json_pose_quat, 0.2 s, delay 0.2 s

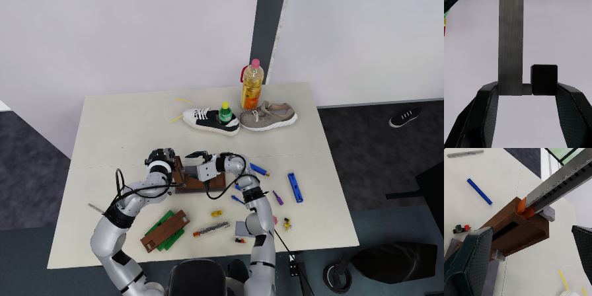R 394 45 246, 16 92 -36, 76 12 64, 60. L 404 115 338, 87 2 -50, -2 100 1, 41. Camera 36 -40 1035, 47 -3 -88, -5 -100 1
{"right": {"position": [0.394, 0.045, 0.246], "rotation": [0.179, -0.392, -0.726, -0.536], "gripper": 0.060}, "left": {"position": [0.404, 0.115, 0.338], "rotation": [0.502, -0.004, 0.865, 0.008], "gripper": 0.041}}

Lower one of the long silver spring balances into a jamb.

{"right": {"rotation": [0.178, -0.392, -0.725, -0.537]}, "left": {"position": [0.405, 0.114, 0.298], "rotation": [0.506, -0.004, 0.863, 0.009], "gripper": 0.000}}
